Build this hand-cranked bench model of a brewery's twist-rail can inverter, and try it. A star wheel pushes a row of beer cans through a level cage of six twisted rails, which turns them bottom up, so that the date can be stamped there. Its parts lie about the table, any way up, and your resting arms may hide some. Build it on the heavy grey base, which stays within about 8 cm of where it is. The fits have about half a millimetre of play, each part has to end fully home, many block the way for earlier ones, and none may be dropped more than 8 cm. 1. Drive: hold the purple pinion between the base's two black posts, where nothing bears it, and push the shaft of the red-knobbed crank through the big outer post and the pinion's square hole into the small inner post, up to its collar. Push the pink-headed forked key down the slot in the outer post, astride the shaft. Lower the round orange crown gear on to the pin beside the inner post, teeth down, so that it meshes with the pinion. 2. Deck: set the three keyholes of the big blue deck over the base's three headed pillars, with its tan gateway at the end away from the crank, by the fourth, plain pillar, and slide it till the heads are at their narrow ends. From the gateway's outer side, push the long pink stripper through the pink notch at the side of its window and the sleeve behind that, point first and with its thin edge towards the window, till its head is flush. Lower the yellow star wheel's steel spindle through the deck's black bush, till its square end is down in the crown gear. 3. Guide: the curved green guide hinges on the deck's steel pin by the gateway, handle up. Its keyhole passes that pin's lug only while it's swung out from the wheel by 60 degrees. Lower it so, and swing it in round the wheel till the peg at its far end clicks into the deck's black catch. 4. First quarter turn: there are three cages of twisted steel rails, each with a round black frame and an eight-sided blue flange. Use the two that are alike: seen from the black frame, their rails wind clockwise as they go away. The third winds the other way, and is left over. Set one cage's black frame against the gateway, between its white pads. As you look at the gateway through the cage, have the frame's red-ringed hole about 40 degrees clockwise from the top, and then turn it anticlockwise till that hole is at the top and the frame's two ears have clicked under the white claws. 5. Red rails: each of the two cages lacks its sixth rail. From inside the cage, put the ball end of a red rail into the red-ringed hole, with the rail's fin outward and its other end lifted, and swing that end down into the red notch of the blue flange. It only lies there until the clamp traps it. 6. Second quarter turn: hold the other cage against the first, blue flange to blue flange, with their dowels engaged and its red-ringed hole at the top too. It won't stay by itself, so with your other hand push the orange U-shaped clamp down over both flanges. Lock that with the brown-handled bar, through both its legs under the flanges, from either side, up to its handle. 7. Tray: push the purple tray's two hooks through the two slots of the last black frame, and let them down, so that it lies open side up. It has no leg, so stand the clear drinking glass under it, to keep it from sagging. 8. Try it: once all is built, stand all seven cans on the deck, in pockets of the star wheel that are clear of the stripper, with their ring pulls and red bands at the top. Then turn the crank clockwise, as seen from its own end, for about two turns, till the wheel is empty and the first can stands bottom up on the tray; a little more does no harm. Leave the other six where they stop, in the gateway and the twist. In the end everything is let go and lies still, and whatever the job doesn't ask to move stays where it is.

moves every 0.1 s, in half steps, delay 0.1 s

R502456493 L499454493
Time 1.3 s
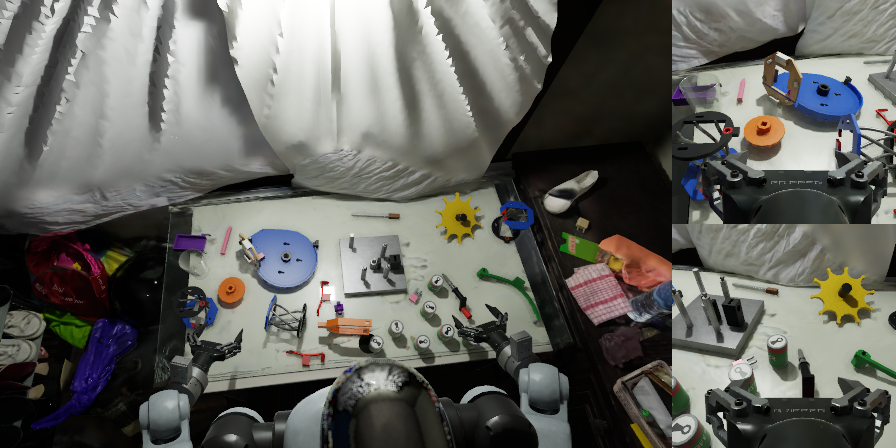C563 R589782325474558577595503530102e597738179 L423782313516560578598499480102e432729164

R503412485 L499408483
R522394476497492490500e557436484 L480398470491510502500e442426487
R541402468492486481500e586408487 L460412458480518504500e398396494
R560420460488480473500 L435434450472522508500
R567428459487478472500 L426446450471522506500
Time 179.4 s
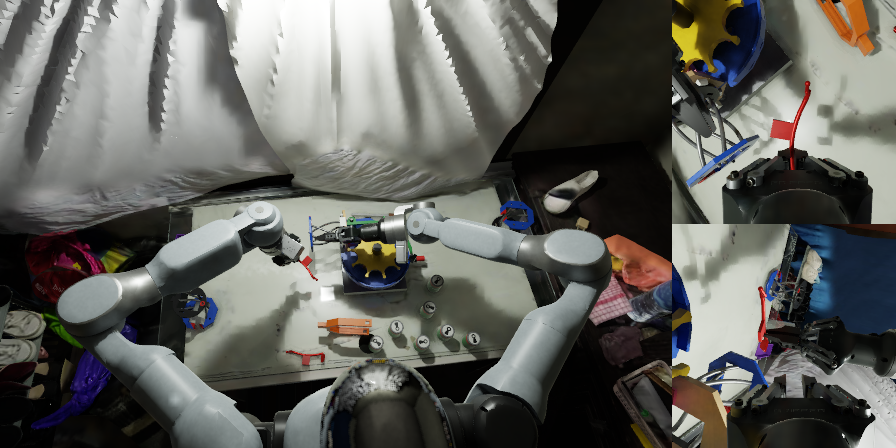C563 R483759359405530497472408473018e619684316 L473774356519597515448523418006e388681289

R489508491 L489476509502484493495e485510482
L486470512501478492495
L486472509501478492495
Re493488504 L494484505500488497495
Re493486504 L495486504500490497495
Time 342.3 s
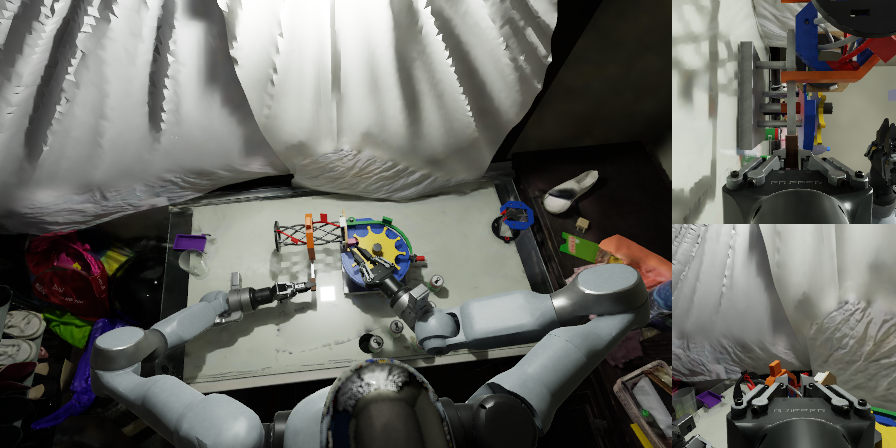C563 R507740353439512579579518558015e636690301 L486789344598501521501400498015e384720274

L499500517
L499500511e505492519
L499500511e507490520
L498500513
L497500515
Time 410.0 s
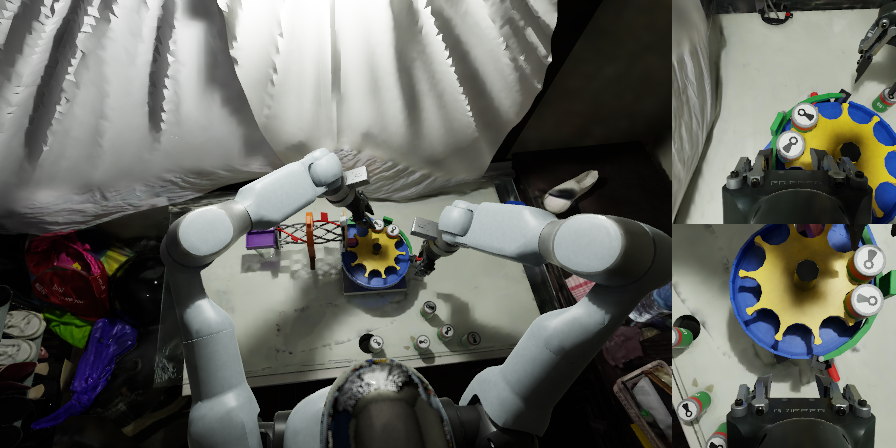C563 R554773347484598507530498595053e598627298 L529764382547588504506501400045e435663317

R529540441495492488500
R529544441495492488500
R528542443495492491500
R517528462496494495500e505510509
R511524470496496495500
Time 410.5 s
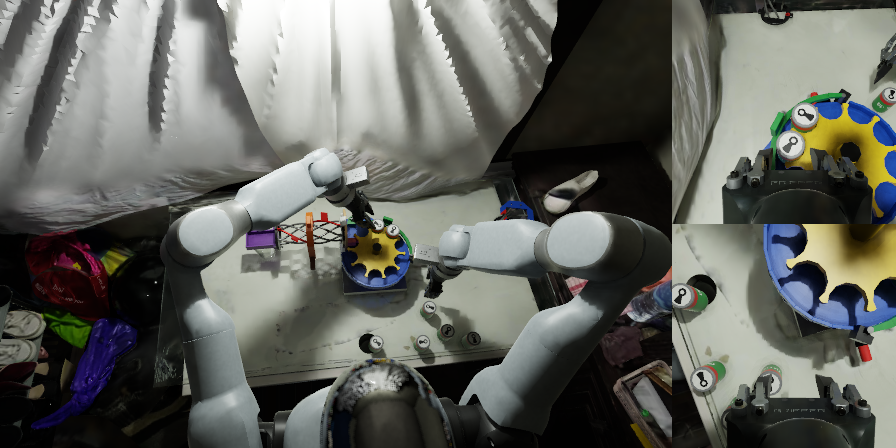C563 R561783333492600503522498597053e597628300 L529764382547588504506501400045e435663317

R513524476496498495500
R512524471496496495500
R512520477
R509516479497498497500
R508512485
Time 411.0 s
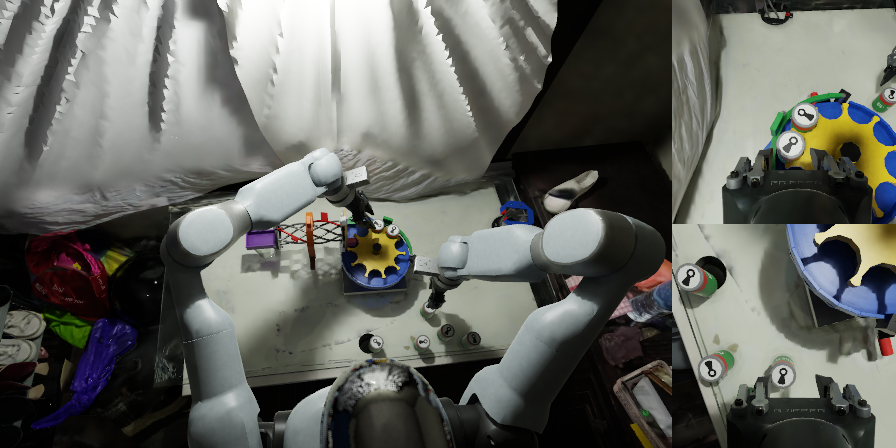C563 R564788328495600502520499598053e597630302 L529764382547588504506501400045e435663317

R508510488
R505510488499498498500
R505510488
R505510488499498498500
R505510490
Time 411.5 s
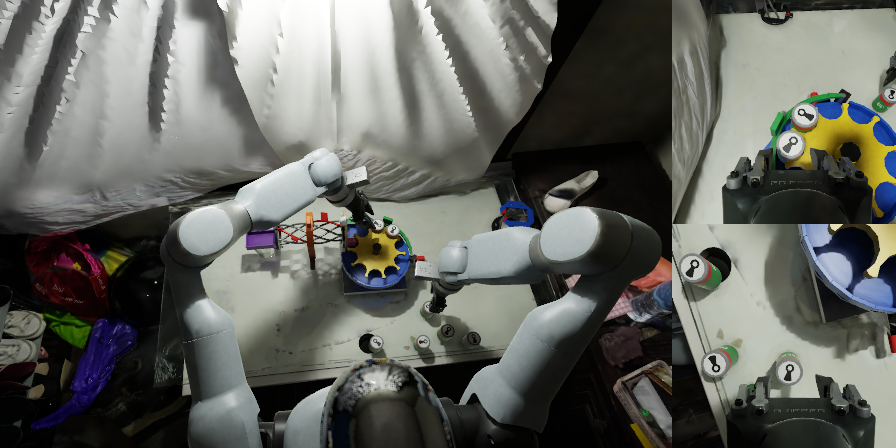C563 R565790326497600502519499598053e597631303 L529764382547588504506501400045e435663317

R504506492
R502502496
hold
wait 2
R502520499
R502534499499500498500
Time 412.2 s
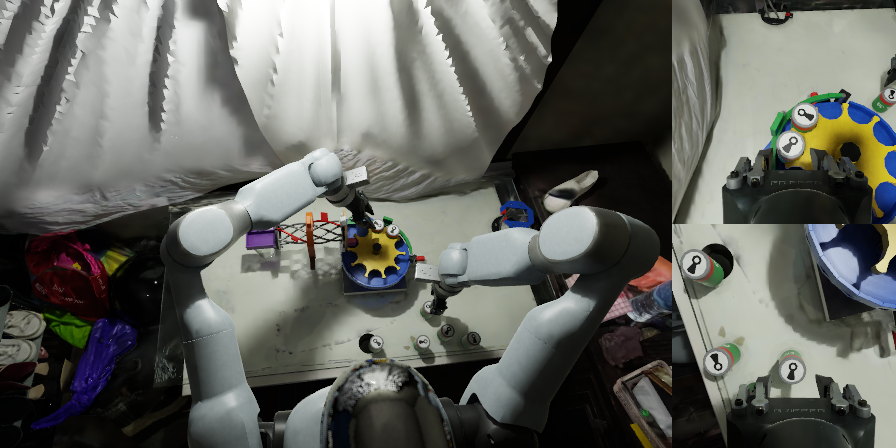C563 R566791325497600501518499598053e596632304 L529764382547588504506501400045e435663317

R500532497
R498524501
R498522501
R498520501
R497516500
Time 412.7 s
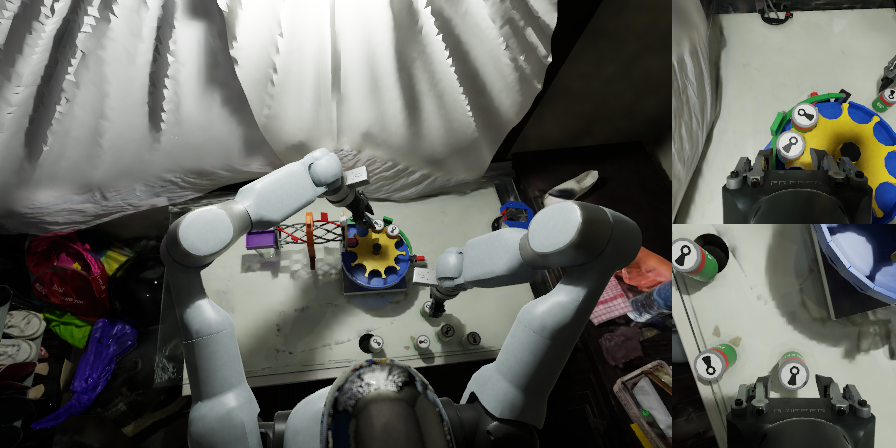C563 R566799325498600500518500598053e596638310 L529764382547588504506501400045e435663317

R498514501
R498514501
R498508501
R498508501
R498510501
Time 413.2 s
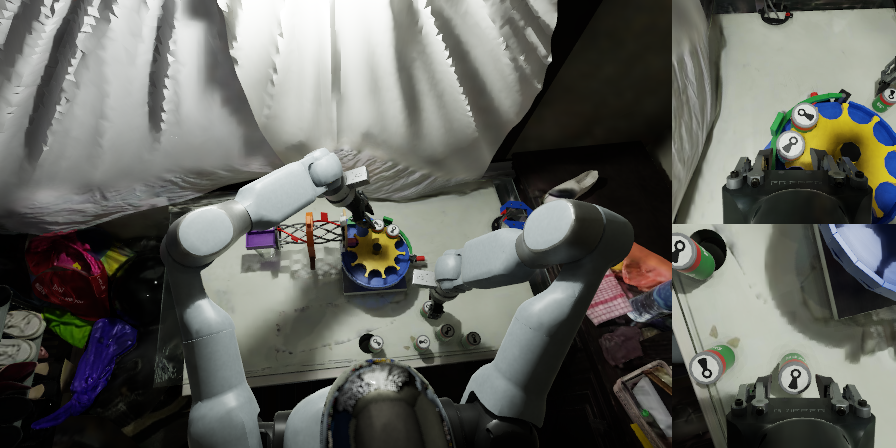C563 R566801325498600500518500598053e596640311 L529764382547588504506501400045e435663317

R498508501
R498504501
R497500503500500500460
R498500501500500500460
R498500501500500500460
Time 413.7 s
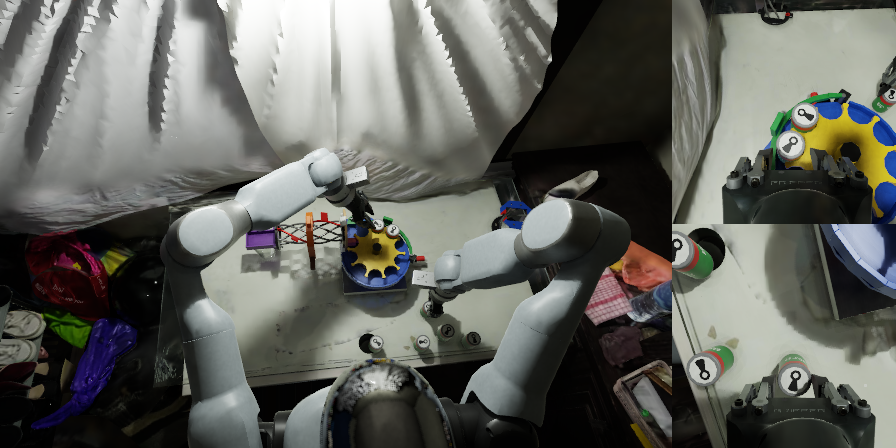C563 R566802325498600500518500598040e596641312 L529764382547588504506501400045e435663317

R498500501500500500461
R498500501500500500461
R498500501500500500461
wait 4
R500472500
R498442501
R491414526
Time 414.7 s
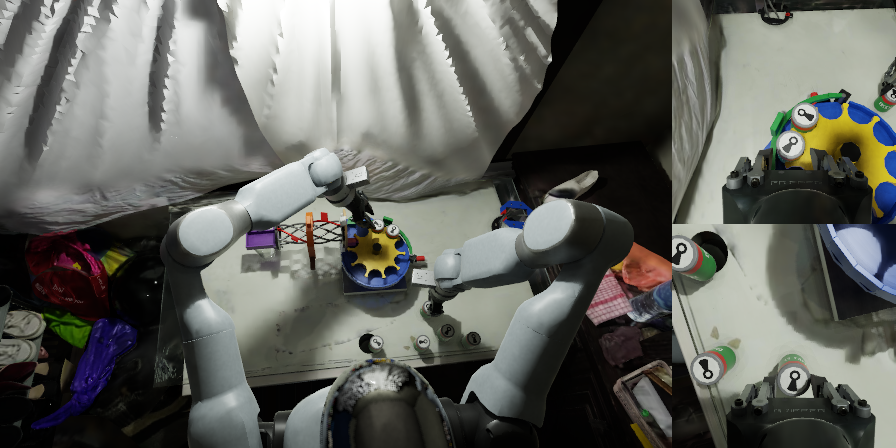C563 R565797325498600500518500598040e595637309 L529764382547588504506501400045e435663317

R482402544
R475398566
R471400571
R469406581e486468468
R466412587504502499490e485480482
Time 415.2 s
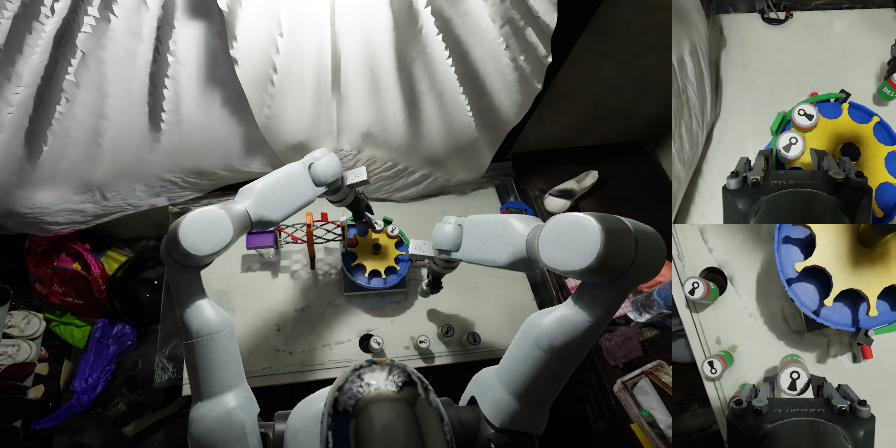C563 R560775335498600499519502598040e592625299 L529764382547588504506501400045e435663317

R466434584
R468454574
R475466563
R483476545
R485490541
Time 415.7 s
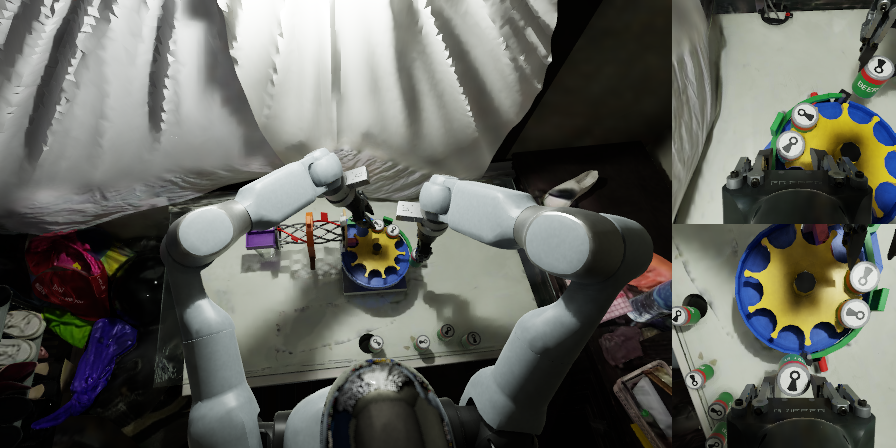C563 R553762352498600500519500598040e586623299 L529764382547588504506501400045e435663317

R484500537501502502490
R484502534
R489500527
R491500523
R493502519e502512514
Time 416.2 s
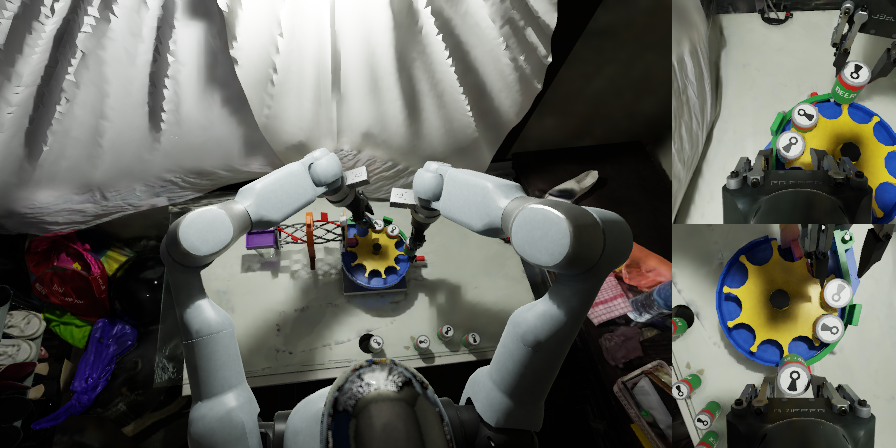C563 R549761361497600501520500598040e583626303 L529764382547588504506501400045e435663317

R494502515e505512512
R495500512
R495500512
R495500512
R495500512
